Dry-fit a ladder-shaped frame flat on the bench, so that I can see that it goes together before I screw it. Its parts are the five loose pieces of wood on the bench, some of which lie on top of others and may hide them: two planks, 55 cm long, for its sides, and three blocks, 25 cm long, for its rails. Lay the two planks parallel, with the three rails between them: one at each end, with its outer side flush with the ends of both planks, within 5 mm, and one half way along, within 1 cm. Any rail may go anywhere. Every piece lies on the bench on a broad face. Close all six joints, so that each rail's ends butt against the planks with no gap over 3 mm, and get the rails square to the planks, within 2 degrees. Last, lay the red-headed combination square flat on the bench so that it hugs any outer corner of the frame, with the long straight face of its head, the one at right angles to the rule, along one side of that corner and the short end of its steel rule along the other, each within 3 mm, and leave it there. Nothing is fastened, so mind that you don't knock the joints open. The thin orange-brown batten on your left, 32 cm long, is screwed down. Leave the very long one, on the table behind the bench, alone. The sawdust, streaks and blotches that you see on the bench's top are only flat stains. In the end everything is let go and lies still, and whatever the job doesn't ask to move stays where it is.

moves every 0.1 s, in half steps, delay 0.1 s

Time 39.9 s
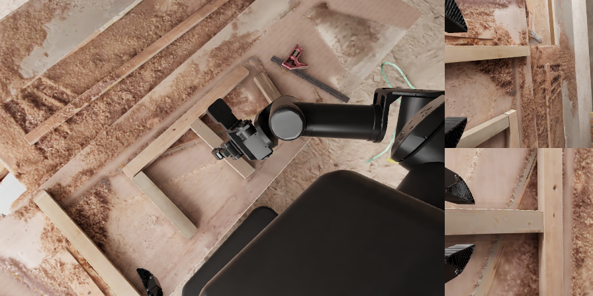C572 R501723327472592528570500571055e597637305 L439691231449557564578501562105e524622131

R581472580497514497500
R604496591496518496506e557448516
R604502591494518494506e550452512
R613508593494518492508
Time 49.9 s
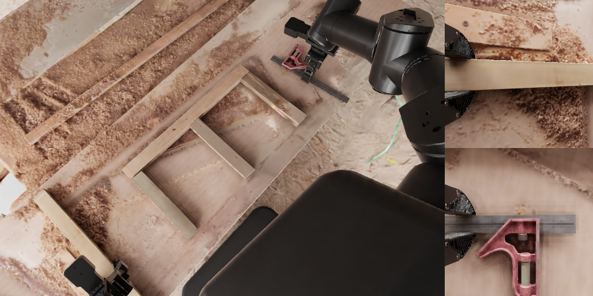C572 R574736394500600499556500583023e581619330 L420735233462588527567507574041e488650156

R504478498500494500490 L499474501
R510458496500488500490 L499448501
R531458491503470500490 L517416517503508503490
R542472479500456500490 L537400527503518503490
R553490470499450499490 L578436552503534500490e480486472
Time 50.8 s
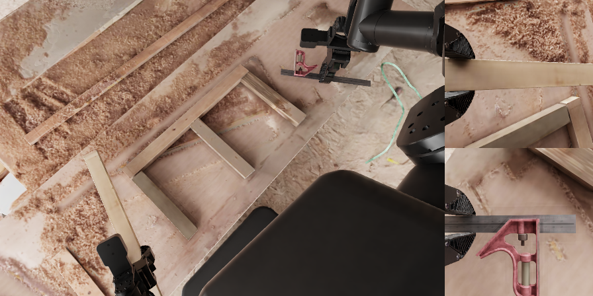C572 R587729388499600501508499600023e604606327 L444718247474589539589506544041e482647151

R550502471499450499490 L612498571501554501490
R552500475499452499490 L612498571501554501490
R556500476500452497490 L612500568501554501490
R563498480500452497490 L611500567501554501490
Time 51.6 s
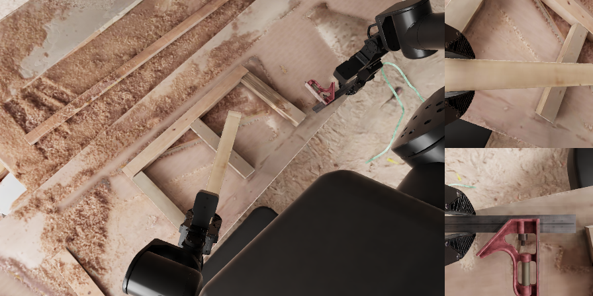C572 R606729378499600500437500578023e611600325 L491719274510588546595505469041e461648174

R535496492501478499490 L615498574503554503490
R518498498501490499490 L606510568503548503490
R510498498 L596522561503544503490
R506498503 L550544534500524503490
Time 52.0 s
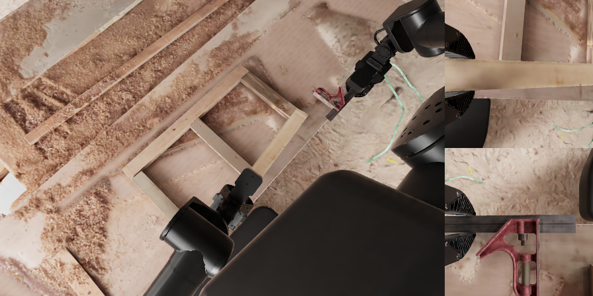C572 R611729376500600500427500568023e612600325 L515720287527588540577506437041e458646196

R503498503 L513556515500508503490
L493560502
L500550503
L506526503
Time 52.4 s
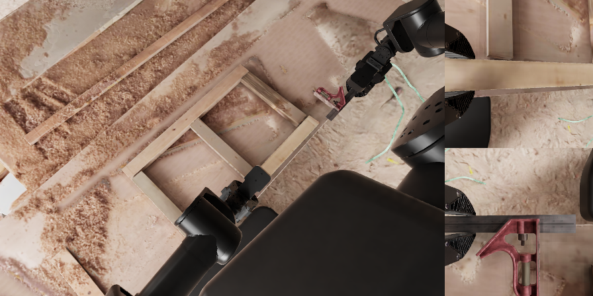C572 R611729376500600500427500569023e612600325 L518731290528588538572507431041e460646204

L504508498
L506498503
L506498503
L506498503
L506498503
L506498503
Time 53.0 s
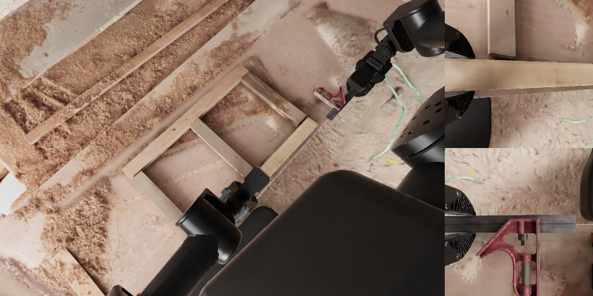C572 R611729377500600500427500569023e612600325 L518733290528588538572507431041e460646204

hold
hold
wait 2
L496502502
L492506500
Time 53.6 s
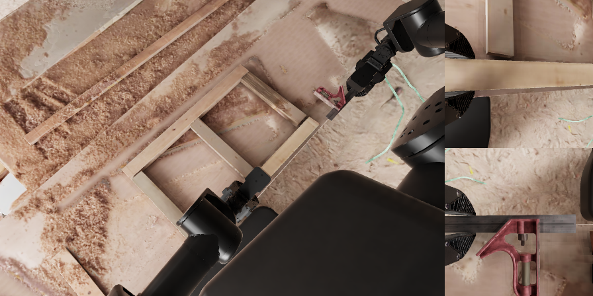C572 R611729377500600500427500569023e612600325 L519733291528588538572507431041e461646204

L490504502
L487504505
L486500509
L486498509
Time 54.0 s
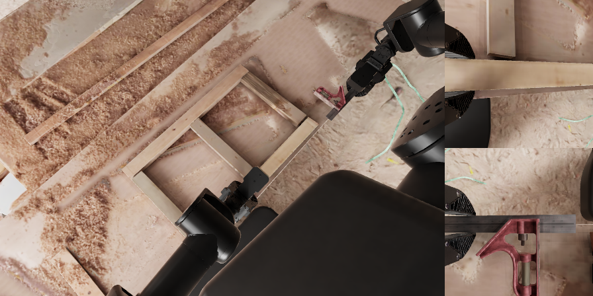C572 R611729377500600500427500569023e612600325 L518734291529588538572506431041e460646204

L489498512
L489498512
L490500510
L490502510
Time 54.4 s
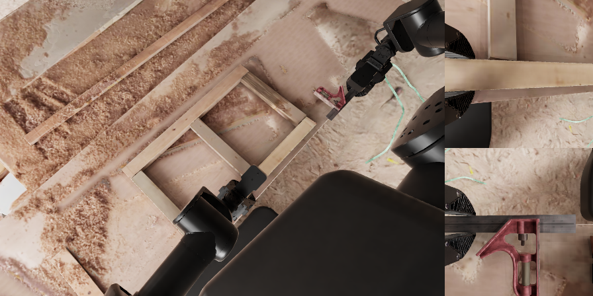C572 R611729377500600500427500569023e612600325 L517734292529588538572506431041e460645205

L490502507
L492500506
L490500504501500501514
L490500504501500501510
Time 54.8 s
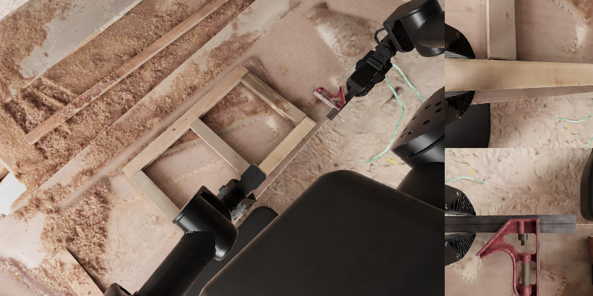C572 R611729377500600500427500569023e612600325 L517734292529588538572506431041e460645205

L489500503500498503508
L489504497
L496502499
hold
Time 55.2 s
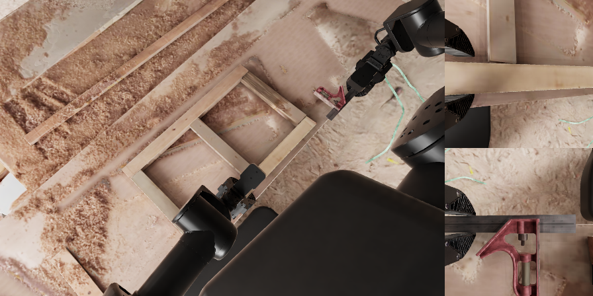C572 R611729377500600500427500569023e612600325 L516734293529588538572507431050e460645205

hold
L494502503
L490502504
L487500507
L488500510
L488500510
L490498507
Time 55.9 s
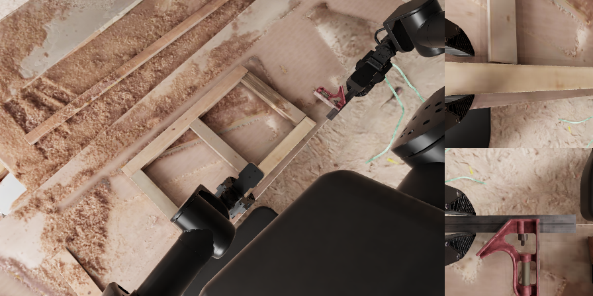C572 R611729377500600500427500569023e612600325 L515735293529588538572506431051e460645205

L492498506
L492498506
L494498506
L496500504
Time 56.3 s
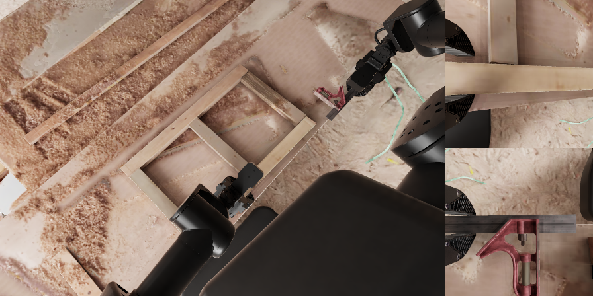C572 R611729377500600500427500569023e612600325 L515735294529588538572506431051e460645206

L497500503
hold
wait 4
R490508488
R478514476
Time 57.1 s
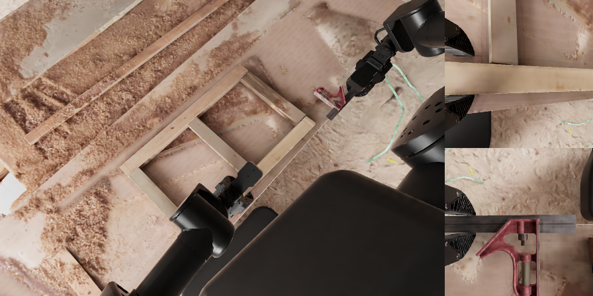C572 R611729377501600501428500569023e612600325 L514735294528588538572507431051e459645206

R464524463
R459528459
R461524457
R462516458
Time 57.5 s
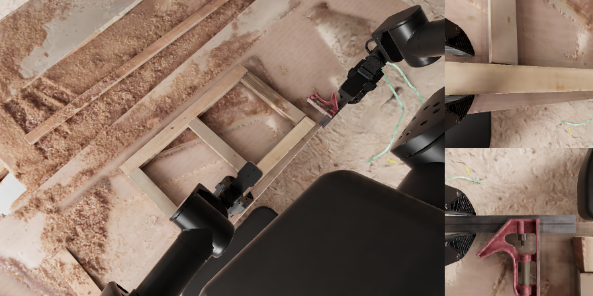C572 R605733371501600501428500569023e613599324 L514735294528588538572507431051e459645206

R469510465
R472508471
R484504482
R493502490
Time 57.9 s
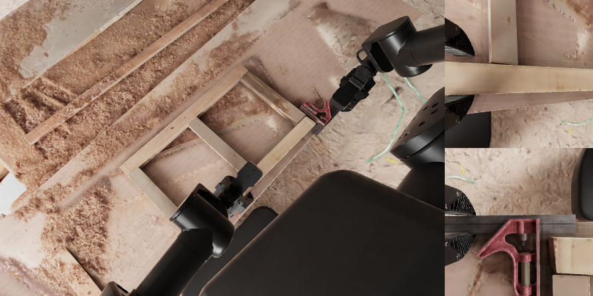C572 R600735365501600500428500569023e613597324 L514735294528588538572507431051e459645206

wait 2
R497502497
hold
R493502496
R487502496
R484502496
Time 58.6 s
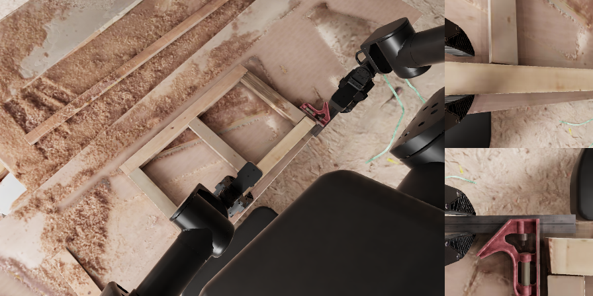C572 R599735365501600500427500569023e613597324 L514735294528588538572507431051e459645206

R484500499
R484500502 L500498500
R486500506
R487500507 L499498501
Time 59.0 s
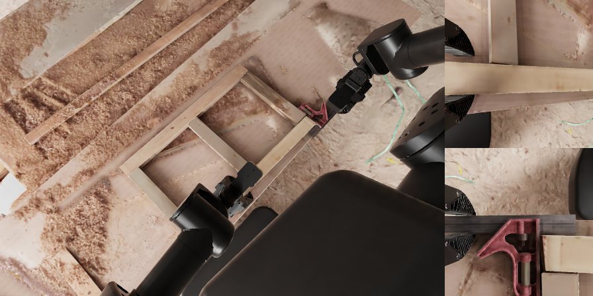C572 R597735364501600500427501569023e613597324 L514735294528588538572507431051e459645206

R487500507 L499498501
R489500509 L499500501
R489500509 L500500503
R489500509
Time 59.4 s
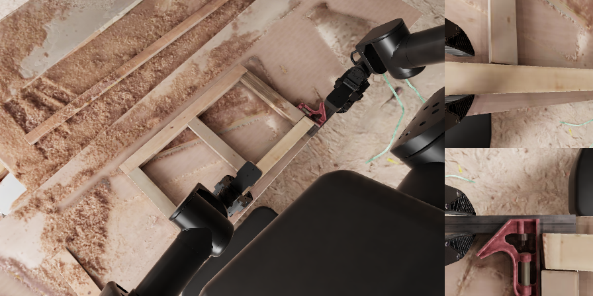C572 R596736365501600500427501569023e613598325 L514734294528588538572507431051e459645206

R490500507 L499500501
R493500507
R493502507
R494502506
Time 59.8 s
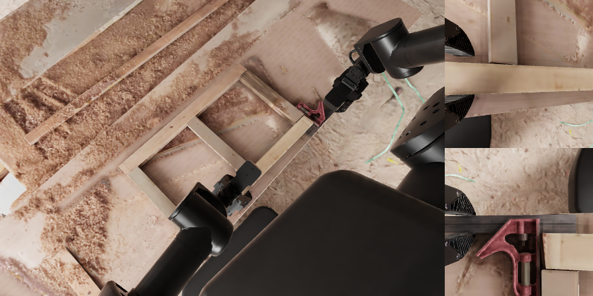C572 R595736365501600500427501569023e613598325 L513734295528588538572507431051e459645206

R494500506
R496500504
R496500504
R496500504
R496500504
R497500503
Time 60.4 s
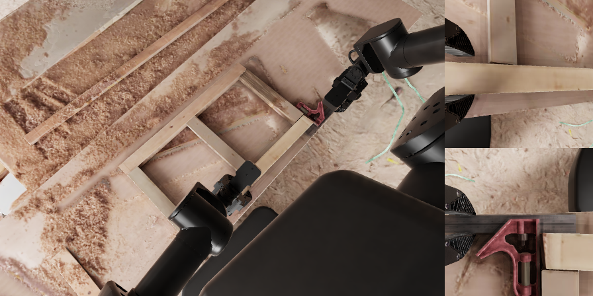C572 R595736366501600500427501569023e612599325 L513734295528588539572507431051e459645206

hold
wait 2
L504496496500500500505
L506492494500500500505
R499500501500498503490 L504472490
